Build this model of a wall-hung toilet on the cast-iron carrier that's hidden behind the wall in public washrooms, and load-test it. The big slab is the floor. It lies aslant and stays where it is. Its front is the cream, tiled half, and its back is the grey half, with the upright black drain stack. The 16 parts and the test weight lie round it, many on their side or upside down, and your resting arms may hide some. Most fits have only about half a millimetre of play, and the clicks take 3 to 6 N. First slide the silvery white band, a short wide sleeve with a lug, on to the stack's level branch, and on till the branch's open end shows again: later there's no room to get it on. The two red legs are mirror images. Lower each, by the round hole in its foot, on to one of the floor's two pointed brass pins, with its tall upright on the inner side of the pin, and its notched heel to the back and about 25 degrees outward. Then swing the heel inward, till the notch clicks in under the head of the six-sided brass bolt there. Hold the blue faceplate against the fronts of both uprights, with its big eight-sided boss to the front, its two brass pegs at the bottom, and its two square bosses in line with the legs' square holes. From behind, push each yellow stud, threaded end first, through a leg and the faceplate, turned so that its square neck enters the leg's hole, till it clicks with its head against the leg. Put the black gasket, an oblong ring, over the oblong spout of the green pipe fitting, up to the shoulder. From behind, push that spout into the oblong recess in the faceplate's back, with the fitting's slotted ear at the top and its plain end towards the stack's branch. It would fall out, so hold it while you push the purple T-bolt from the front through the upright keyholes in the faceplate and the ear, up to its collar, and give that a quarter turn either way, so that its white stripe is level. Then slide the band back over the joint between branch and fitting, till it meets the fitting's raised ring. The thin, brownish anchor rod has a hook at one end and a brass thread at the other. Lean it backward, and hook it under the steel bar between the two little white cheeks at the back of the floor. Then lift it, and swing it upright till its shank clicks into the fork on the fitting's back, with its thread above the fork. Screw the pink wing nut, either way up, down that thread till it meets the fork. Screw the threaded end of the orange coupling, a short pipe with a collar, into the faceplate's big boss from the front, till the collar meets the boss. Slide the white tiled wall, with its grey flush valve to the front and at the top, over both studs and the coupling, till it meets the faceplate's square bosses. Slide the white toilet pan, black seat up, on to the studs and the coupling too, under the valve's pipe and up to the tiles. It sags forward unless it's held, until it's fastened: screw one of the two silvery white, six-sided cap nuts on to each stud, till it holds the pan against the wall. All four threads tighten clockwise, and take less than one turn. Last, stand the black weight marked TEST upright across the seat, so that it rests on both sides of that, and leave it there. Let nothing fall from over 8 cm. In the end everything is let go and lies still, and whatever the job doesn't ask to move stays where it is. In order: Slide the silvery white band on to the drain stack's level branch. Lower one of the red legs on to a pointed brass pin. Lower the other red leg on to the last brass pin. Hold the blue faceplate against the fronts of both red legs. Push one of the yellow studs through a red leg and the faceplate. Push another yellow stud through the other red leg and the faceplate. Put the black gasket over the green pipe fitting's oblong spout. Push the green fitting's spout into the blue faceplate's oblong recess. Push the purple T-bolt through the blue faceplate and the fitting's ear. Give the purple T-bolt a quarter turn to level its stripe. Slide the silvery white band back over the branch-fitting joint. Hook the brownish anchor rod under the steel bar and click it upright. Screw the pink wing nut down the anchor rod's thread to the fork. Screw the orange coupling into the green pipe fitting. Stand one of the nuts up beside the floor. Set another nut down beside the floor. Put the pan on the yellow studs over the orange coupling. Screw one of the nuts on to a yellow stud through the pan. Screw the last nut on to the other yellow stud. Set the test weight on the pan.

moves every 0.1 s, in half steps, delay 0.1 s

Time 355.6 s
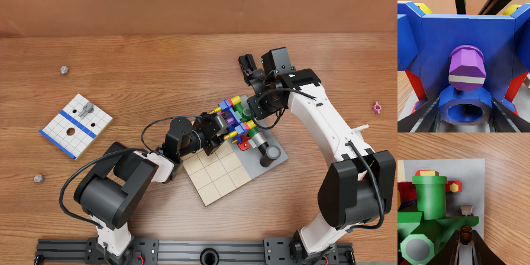C569 R540692343485597522588503548014 L518699331584529545547500412044

R477506484495492502490 L508490499
R477506484495492502490 L508490499
R478506486496492502490 L508490499
R478506486496492502490 L508490499
R478506486496492502490 L508490499
R478506486496492502490 L508490499
R478506486496492502490 L508490499
R478506486496492502490 L508490499
R478506486496492502490 L508490499
R478506486496492502490 L508490499
R478506486496492502490 L508490499
R484506490496494502490 L503494501
R492506493498496501490 L497498503502500499490
R496506495500498500490
R500506496499500498490
R500506496 L499498503
R500506496
R500506496497498499514
R500506496497498499511
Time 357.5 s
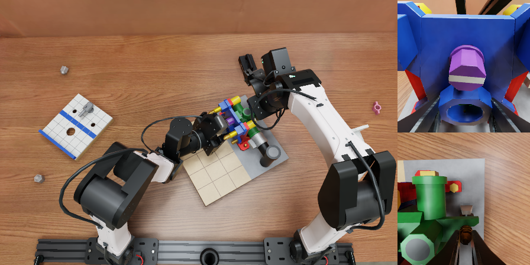C569 R540692343485596522588503547014 L518699331584529545547500412044

R500506496499498498508
R508512499499500494500
R509518500497500493500
R511522500496502491500
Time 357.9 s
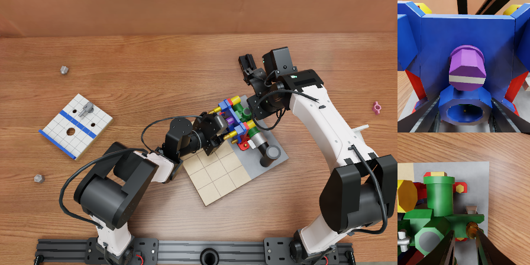C569 R539689342482596522587505548023 L518699331584529545547501412044

R514508498496500491500
R515496495497500493500
R516492497497500493500
R515482500499500494500
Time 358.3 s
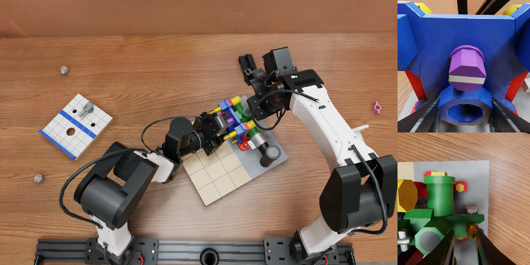C569 R539689341482596522587505548023 L518699331584529545547500412044

R518478501499500494500
R517476503501500493500
R518476505502500495500 L499498503
R519476507504500494500 L499498503
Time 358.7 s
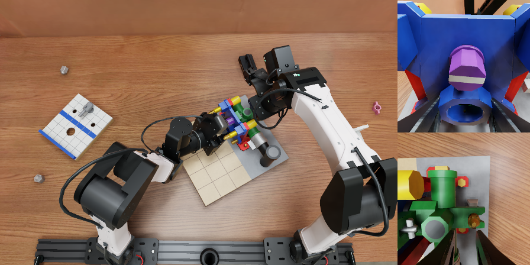C569 R539687340482596520588506548023 L518699331584529545547500412044

R520476511504500494500 L499498503
R541478523509506485500
R555486530510508478500 L499498503
R560492530511510475500
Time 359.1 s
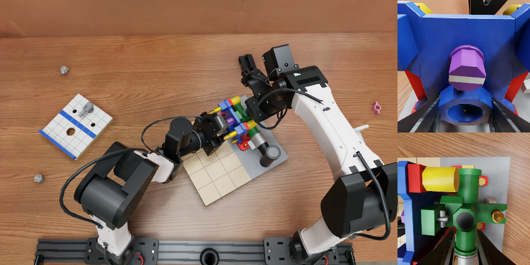C569 R534684336473595515585516551023 L518699331584529545547500412044

R563496533510510474500
R563498533510510474500
R563500533512510473500
R563500533512510473500
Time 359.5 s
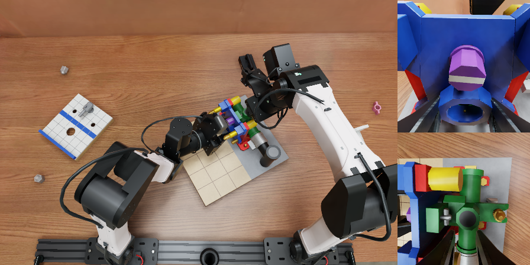C569 R534682336472595515584516551023 L518699331584529545547501412044

R560504530509510472500
R556504527508510474500
R548508520505508478500
R535514510503506481500
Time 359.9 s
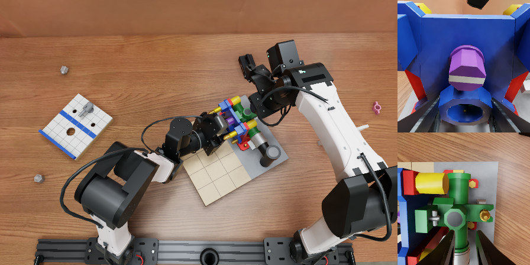C569 R537681339477595520586511550023 L518699331584529545547501412044

R526514508502504484500
R518512505500502489500
R510512502499502492500
R505510502
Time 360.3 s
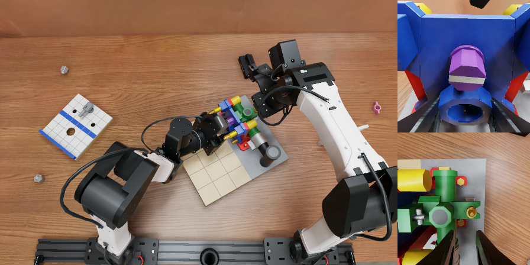C569 R540681340483596521587505549023 L518699331584529545547501412044

R502508499
R497504499
hold
R497502499
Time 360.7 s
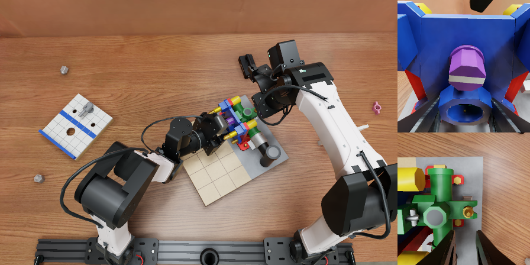C569 R541682340485597521587503549023 L518699331584529545547501412044

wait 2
R512472497498506501500
R527446497500512500500
R554436502502518499500
R572444509504520500500
R581452505503518501500
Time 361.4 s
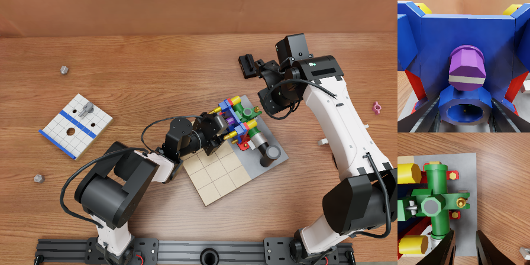C569 R546677339486597519590504544023 L518699331584529545547501412044

R583462504503514501506
R584470506504510500506
R583480504504508500500
R553486500
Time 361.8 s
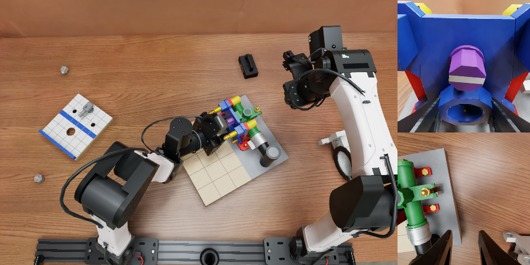C569 R562672341490597521594503533028 L518699331584529545547501412044

R551490501501500502500
R556494503501500502500
R578498507501504502500
R552498503
